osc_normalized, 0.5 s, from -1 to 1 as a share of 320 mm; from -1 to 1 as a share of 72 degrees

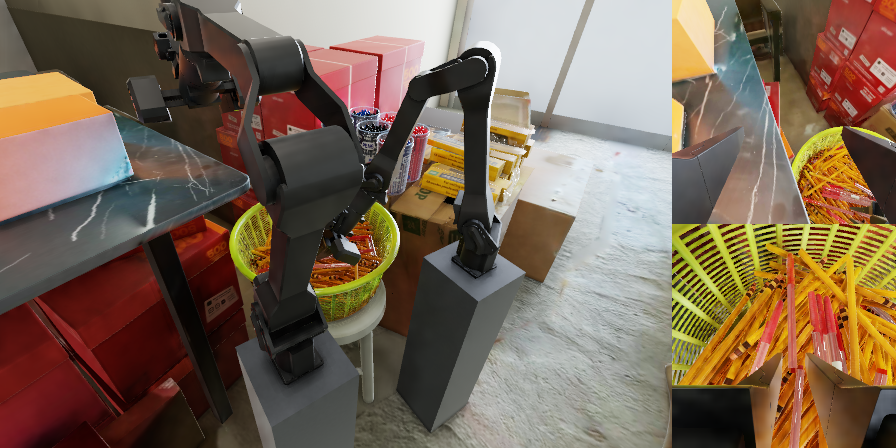R 244 24 -29, 20 56 -81, 97 -25 7, 20. L 350 195 294, 76 0 -65, -1 -100 -2, 86. Camera -289 312 499, 68 -43 -59, -53 -85 0

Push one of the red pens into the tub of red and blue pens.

[0.002, 0.005, -0.020, 0.000, 0.000, 0.000, 0.53, 0.000, 0.000, 0.000, 0.000, 0.000, 0.000, -1.00]
